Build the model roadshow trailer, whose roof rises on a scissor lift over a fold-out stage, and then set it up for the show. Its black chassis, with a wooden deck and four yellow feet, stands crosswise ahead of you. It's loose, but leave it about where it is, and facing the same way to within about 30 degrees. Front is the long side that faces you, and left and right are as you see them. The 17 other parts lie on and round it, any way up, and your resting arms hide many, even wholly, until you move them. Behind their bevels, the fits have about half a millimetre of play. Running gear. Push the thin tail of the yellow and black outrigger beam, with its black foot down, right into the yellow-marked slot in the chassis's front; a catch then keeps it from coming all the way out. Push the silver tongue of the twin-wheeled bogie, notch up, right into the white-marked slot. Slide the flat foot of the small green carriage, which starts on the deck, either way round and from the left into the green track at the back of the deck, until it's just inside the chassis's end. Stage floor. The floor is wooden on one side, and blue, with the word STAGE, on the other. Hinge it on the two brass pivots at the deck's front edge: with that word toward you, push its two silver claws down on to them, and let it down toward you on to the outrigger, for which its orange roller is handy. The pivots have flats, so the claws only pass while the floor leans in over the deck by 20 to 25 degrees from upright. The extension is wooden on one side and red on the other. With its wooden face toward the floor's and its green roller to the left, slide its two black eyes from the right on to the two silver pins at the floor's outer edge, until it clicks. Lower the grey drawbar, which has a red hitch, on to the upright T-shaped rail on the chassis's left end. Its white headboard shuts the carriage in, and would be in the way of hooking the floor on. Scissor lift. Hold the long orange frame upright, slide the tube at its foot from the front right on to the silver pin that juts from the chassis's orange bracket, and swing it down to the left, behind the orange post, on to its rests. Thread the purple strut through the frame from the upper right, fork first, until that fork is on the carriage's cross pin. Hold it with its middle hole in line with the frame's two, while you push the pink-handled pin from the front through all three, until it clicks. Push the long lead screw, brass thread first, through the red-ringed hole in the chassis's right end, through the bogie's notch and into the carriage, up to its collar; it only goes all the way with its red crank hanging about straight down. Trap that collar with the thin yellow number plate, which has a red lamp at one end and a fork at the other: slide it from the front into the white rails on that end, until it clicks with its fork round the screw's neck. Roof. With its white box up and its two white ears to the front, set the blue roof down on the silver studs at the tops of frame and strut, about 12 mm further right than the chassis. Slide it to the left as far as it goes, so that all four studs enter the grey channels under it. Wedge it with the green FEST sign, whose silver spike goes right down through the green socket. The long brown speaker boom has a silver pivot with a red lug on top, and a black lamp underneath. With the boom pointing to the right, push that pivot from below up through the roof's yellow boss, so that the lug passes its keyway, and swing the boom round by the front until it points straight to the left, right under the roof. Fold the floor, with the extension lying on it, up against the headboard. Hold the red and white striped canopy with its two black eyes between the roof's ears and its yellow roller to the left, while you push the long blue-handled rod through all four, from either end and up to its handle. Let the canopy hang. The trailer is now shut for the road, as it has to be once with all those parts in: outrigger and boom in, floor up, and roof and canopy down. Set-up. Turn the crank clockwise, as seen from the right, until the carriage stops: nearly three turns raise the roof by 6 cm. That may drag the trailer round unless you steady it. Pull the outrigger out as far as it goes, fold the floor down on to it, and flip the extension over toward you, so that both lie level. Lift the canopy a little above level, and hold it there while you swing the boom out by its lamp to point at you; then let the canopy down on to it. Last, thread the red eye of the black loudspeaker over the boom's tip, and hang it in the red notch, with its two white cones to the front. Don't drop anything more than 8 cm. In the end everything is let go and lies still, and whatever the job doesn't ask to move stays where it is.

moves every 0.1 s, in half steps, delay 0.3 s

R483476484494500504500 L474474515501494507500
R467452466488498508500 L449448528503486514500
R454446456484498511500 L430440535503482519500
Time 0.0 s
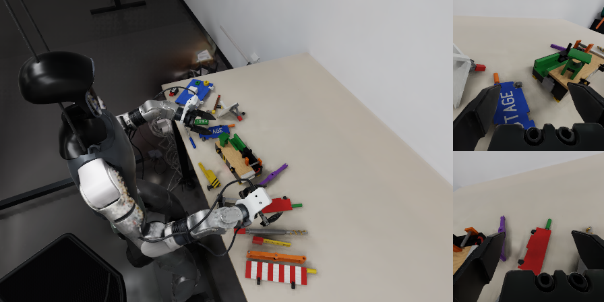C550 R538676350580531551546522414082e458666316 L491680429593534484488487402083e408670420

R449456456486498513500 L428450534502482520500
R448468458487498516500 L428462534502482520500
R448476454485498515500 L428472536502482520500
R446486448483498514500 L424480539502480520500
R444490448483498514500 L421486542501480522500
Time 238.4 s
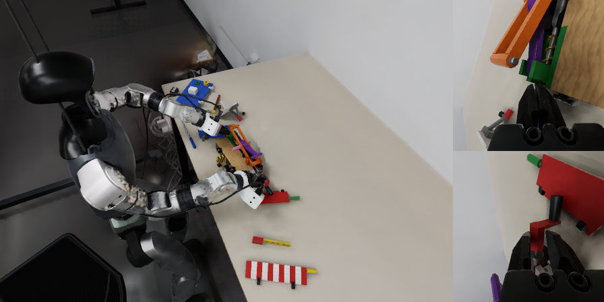C550 R535688375578551537455586476017e456670341 L507684423584555501455570445000e427648434

R492504514
R492504514
R492502514
R492502514
R493504512
R493504512
R492502514
R492502514
R492504514
R493504512
R493504512494494513490
R493504512486494527490
R492504509482496536490
R492506509481496538490
R492504508490496524490
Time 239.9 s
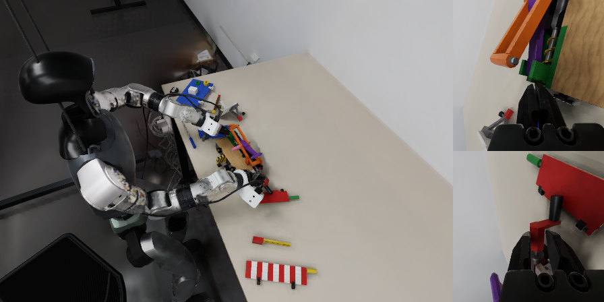C550 R535688375575557535450582473017e457669342 L507684423584554501455570445000e427648434

R494504504496498514490
R495502507508498491490
R494502508514498478490
R498500506519498467490
R498500506520498465490
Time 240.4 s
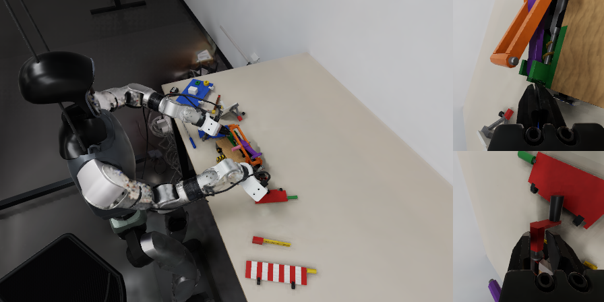C550 R534688377565569532439572467017e460666344 L507684423584554501455570445000e427648434

R498500504514500478490
R497502503507500490490
R497502503
R497502503
R497502503
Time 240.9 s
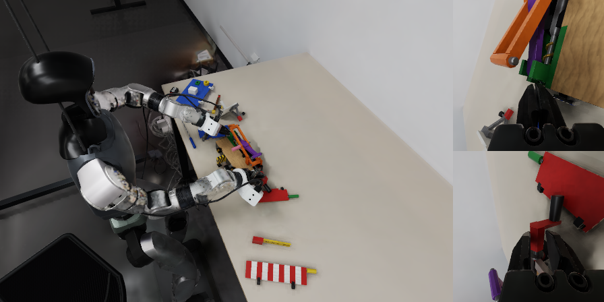C550 R534688377577551539455586475016e455669342 L507684423584554501455570445000e427648434

R497502503
R497502503
R497502503
R497502503
R497502503
R497502503
R497502503
R497502503
R497502501500498500514
R497502501499498502512
R499502502499498502510
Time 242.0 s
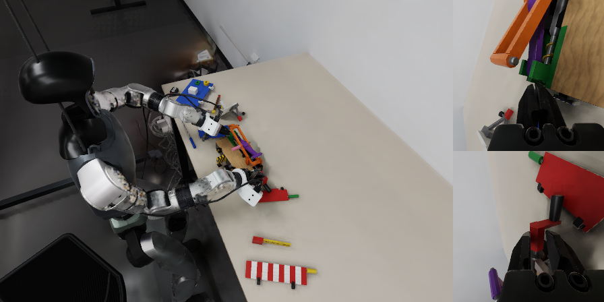C550 R534688377577550539456586476016e455670342 L507684423584554501455570445000e427648434

R503498497
R503498497
R503496497
R495490491
R486484487
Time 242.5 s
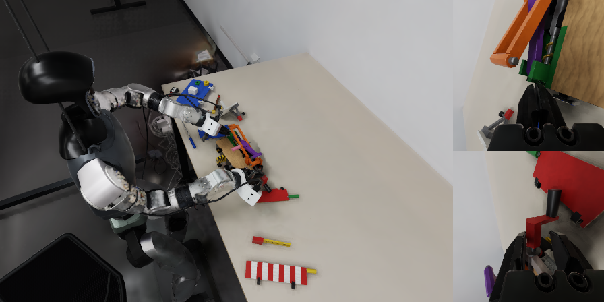C550 R533689378576552540455586475027e454670342 L507684423584554501455570445000e427648434

R482482486
R488486493
R494492498e494504493 Le500500500
R493494497
R493498495e496504489 Le500500500
R492494492
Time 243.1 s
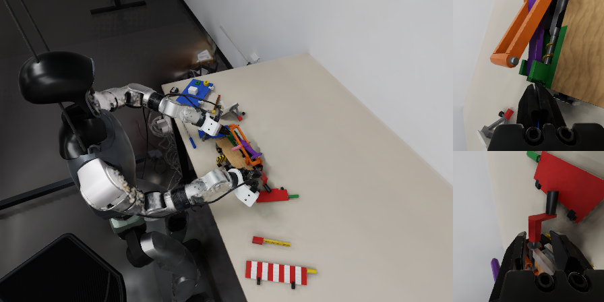C550 R530686376576551540455586475027e452671341 L507684423584554501455570445000e427648434

R490494493
R492496492e493504491 Le500500500
R491494492
R494498493e497504488 Le500500500
R492496494
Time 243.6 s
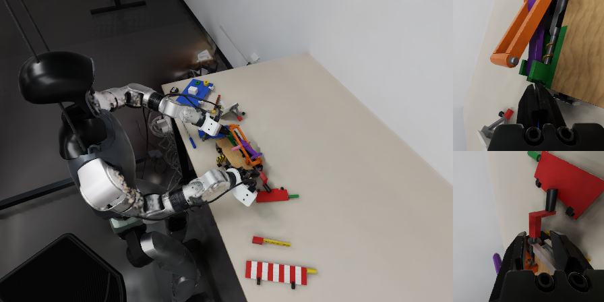C550 R529685376576551540455586475027e451672340 L507684423584554501455570445000e427648434

R493496495
R494498493
R498500495
R500502496
R500502496
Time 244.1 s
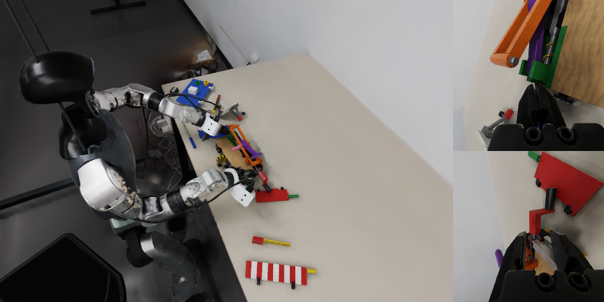C550 R527684375576551540456586475027e450672338 L507684423584554501455570445000e427648434

R500502496
R499502497
hold
hold
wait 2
R500490480486500492510 L481488505
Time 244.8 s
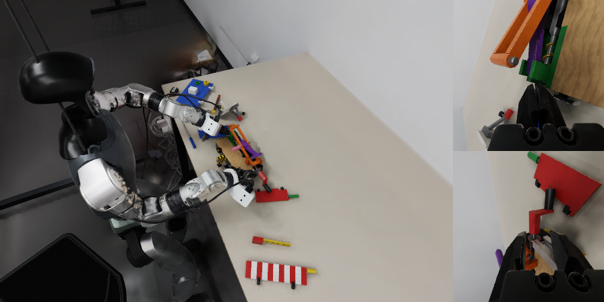C550 R527684374576551539455586475029e450672337 L507684423584555501455570445000e425647435

R499478462470502485510 L460476507498500499500
R498470449459502480506 L461466505485492495500
R498466449456500476500 L476462494469488491500
R499468447456500476500 L488462497461482490500
R495472450456500476500 L491462505461480490500
R494476449457500479500 L489462510461478490500
R492480448457500479500 L487462516461478490500
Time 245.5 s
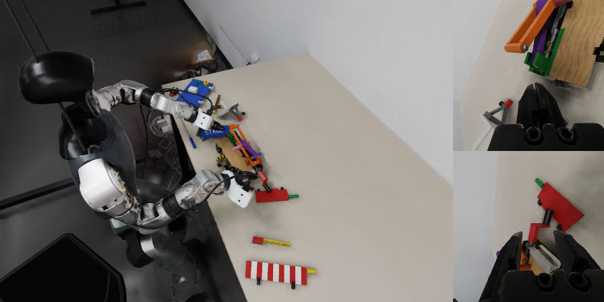C550 R526678364584549525468581450037e449673331 L500678424586552500463561430000e419647438

R490484448454500480500 L483462523461478490500
R490488448453500482500 L480460526462478488500
R490494448453500482500 L476458531461478485500
R490500448454500485500 L470458535462476486500
R489508445454500486500 L465454541463476484500
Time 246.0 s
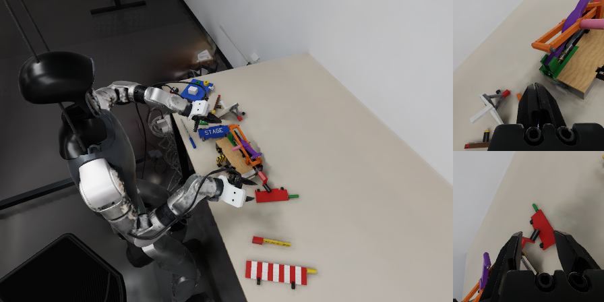C550 R524675355590543512478566428037e447673323 L497672429588547501479542412000e413647438

R492512444453500488500 L459452543463474484500
R492520442454502491500 L452456547468474484500
R494524443456502492500 L450452546470476483500
R497518453466502494500 L460456537479482484500
R498524454469504495500 L458458536482482486500e452486490
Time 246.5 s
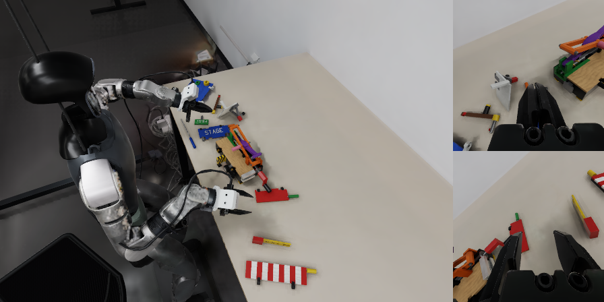C550 R521679343593537499485536408037e443671314 L486666439591540509502516401000e400644438

R498526454472506494500 L456460536487482486500e451486487
R499528452472508494500 L454460537488482486500
R501520457476506494500 L464460528492486488500
R501520461478506495500 L482472516495492491500
R501520463480506496500 L495480507499498493500
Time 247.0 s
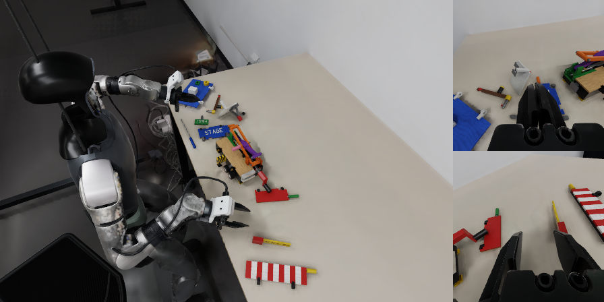C550 R519684337594534492485518403037e440670310 L476661447592536517517504402000e390641437

R500520465482506497500 L499492502
R500516470484506497500
R499512471485506495500 L497504501
R499510471486504496500 L497504501
R499512471488504497500 L497504501
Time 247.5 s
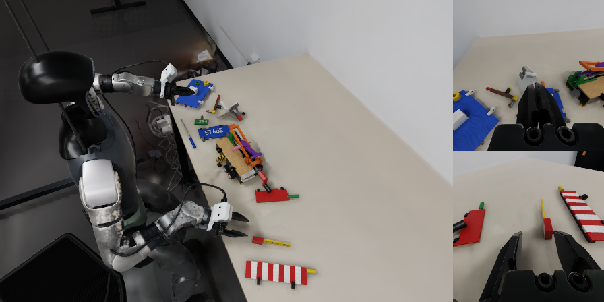C550 R519689332594531486483506402037e438670309 L474657449593532520520501402000e386640436

R500510474488504497500
R501508477488504497500
R502504481493504497500
R501502483494504498500
R501500483
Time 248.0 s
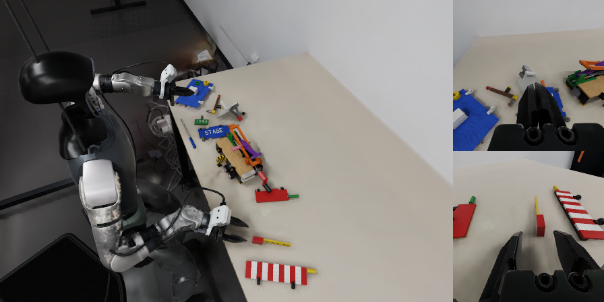C550 R518691330594529484483500401037e438670309 L474657449593532519520501402000e386640435

R503500484
R503498484
R503498484
R502496486
R502498490
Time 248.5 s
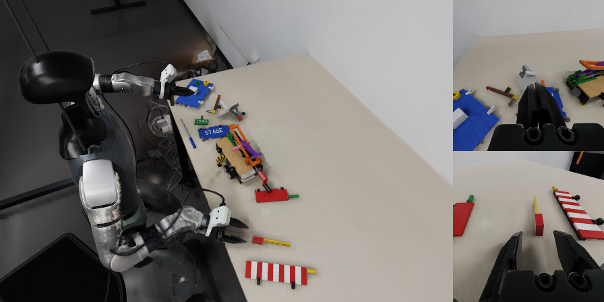C550 R518691329594528483482499402037e437670309 L474657449593532519520501402000e386640435

R502500494
R501500498
hold
hold
hold
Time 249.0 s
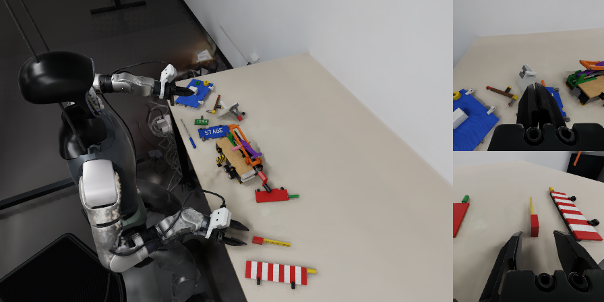C550 R518691328594528481481498402037e438670309 L474657449593532519520501402000e386640435

R513508499
R524516500498498499500
R523518497
R521516496
R521510496
R523508497
R519508497
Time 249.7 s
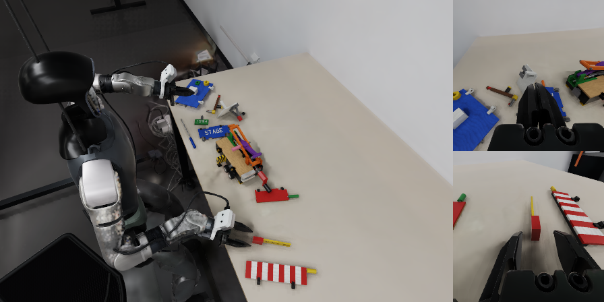C550 R522694327595527482482497402037e440670310 L474657449593532519520501402000e386640435

R513506499
R513506501
R514506502
R517506501
R513506499
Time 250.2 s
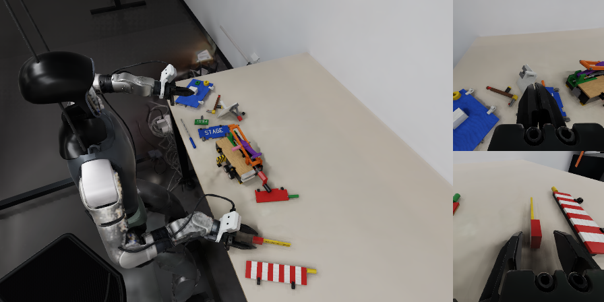C550 R525695326595527482482496402037e443670311 L474657449593532519520501402000e386640435

R506504501
hold
R503500503
R503500503
R503500503
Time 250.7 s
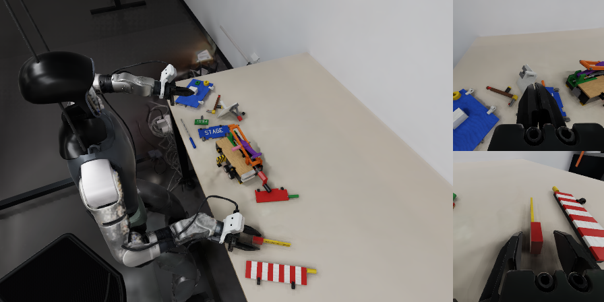C550 R527696326595527482482496402037e444670312 L474657449593532519520501402000e386640435

hold
hold
R500500500500500500462
R500500500500500500462
R499500502500500500477
R500500500500500500489
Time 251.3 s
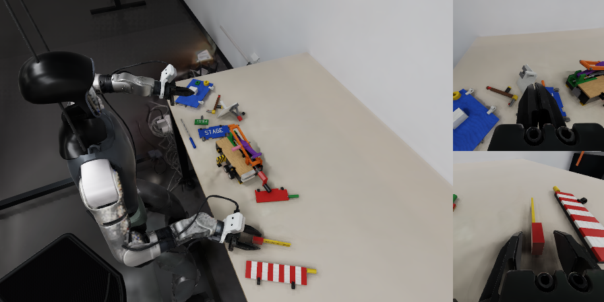C550 R528696326594527482482497402023e445670312 L474657449593532519520501402000e386640435

R500500500498500499489
R500500500498500499489
R500472500
R499444502
R499450502
R498478499
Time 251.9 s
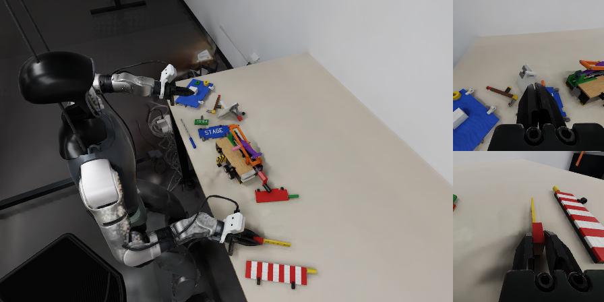C550 R528693326595527482482497402011e445670312 L474657449593532519520501402000e386640435

R497500497
R498500495
R498500495
R498500495
R498500495
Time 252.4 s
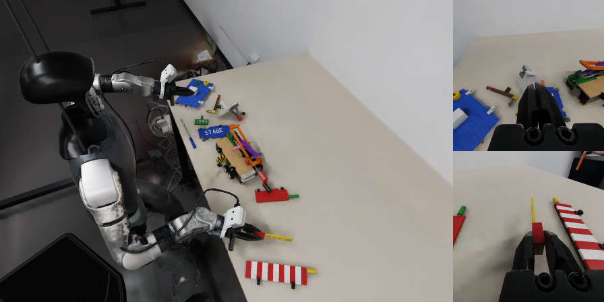C550 R528689327595527482483497402011e445669310 L474657449593532520520501402000e386640435

hold
hold
hold
hold
R483502525498486499490 L505512485487508499540
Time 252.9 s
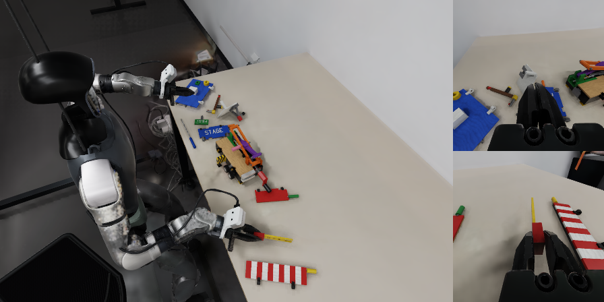C550 R528689326595527482482497402011e444669309 L474657449593532519520501402000e386640435

R463504549496472498490 L507526468475516498540
R467502551496472498490 L506526470477514499540
R465496557497470497490 L505528467475514498540
R457498560499468497490 L505526463473516497539
R459500554499470497490 L506524466475514498524
R456496557500470496490 L506522466475514498508
R448494560501468498490 L508520462473514497500
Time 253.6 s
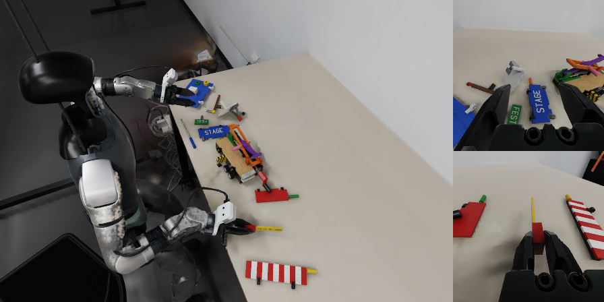C550 R520690335596527499500495400011e440668307 L475662443595532505510483402074e387643435

R448496556501470498490 L507518464473514497500
R446490559503470497490 L508518462472514499500
R440490559503470497490 L508518457472516499500
R439488556504470500490 L508518457472516499500
R437484555504470500490 L508516457472516499500
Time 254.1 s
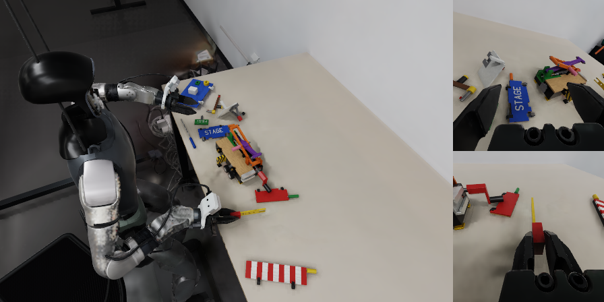C550 R509689347594526521523495403011e435666303 L477665435595528489500463407082e389648434

R434482556507470499490 L508514457472516499500
R431480558507470499490 L508512457472516499500
R459494554507476499490 L511512450468518499500
R487506549504482500490 L512510442463522499500
R501512533504490502490 L514508437460524498500
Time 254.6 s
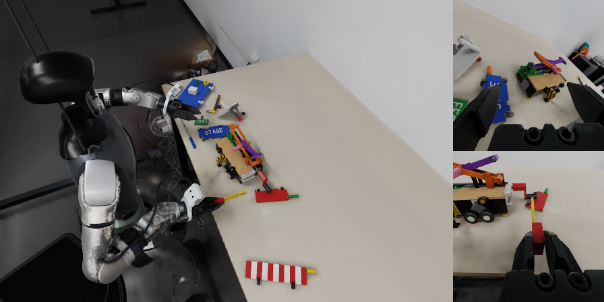C550 R496686358588525540542498409011e432665301 L479668427594522474489446417082e392653433

R497512516501494503490 L513508434458524497500
R492508508 L514506432458526497500
R493504506 L514504432460528498500
R495502507 L513500429461528499500
R495502507 L514500428460528496500
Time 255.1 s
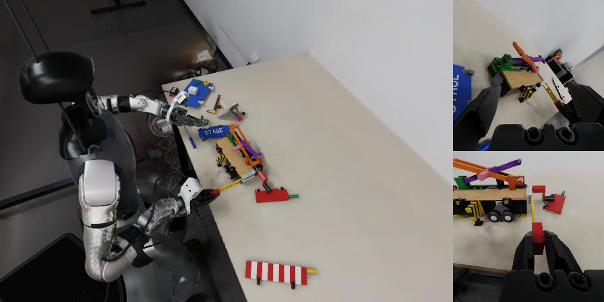C550 R496687362586524545547499412011e433666302 L483668415589507455475425438082e398659431

R496504505 L513496425460530496500e542534474
R497502503 L513494425463530495500
L510496426468532497500
L507496433475528498500
L503498438479526498500
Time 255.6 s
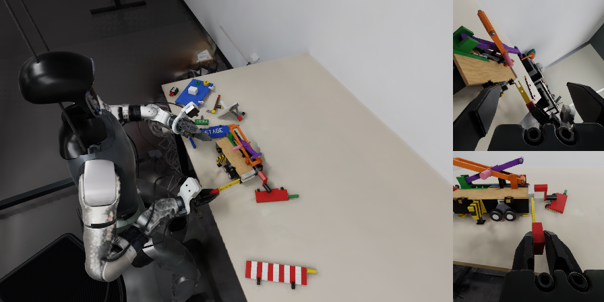C550 R496687363585524546548500412011e433666302 L487667402579488440463413468082e406664427

L499498456486518498500
L501496463490516498500
L500496465490514498500
L500494461490516498500
L498494464492514499500
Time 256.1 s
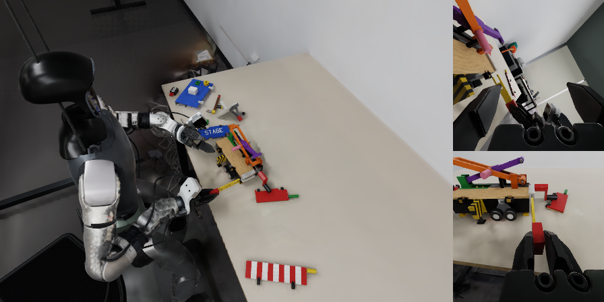C550 R496687363585524546548500412011e433666302 L488667394571479433458411484082e412667423

L499494467492514499500e515508485
L499494467493512497500e516508483
L500492470493512497500
L500492476494512498500
L499492478496510498500
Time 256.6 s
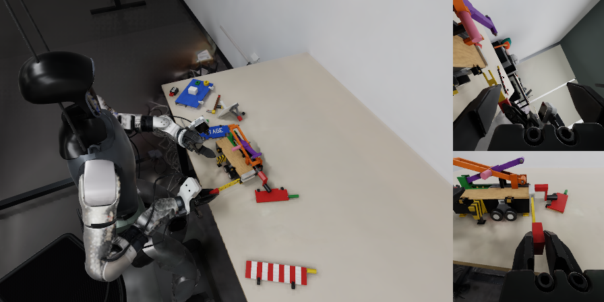C550 R496687363585524546548500412011e433666302 L489667389567474431457410492082e415668421

L495496481498508499500
L495494482499508497500
L495494482499506497500
L496494483499506497500
L497494488
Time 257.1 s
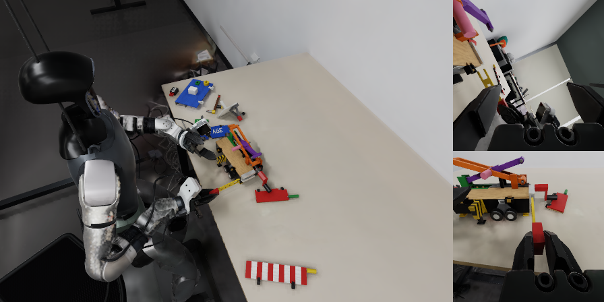C550 R496687363585524546548500412011e433666302 L489666388566472430457410494082e416669420

L500496491
L500496496
hold
hold
hold
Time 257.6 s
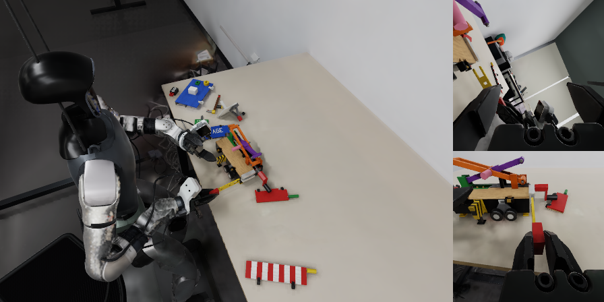C550 R496687363585524546548500412011e433666302 L489666386564472429456410496082e417669420

R502502501
R504504502504500502490
R502504501
hold
hold
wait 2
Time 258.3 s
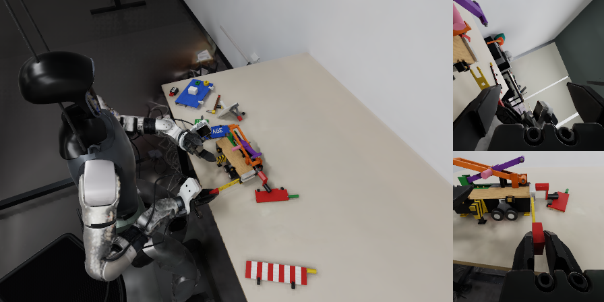C550 R495688363585524547548502412012e433666302 L489666386564471429456411496082e417669420

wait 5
R506498502
R508498506
R512500507
R510504507
R511504505
R511502505
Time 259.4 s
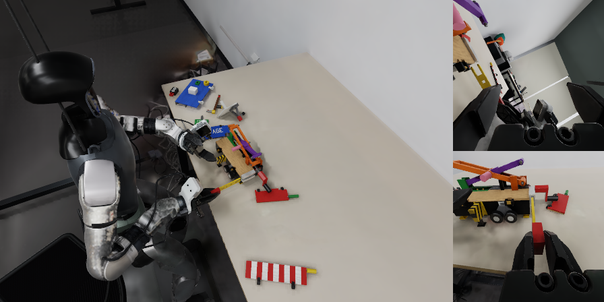C550 R497687364585523547548502412012e434666303 L489666386564471429455411496082e417669420

R515502506
R514502508
R510502507
R506502502
hold
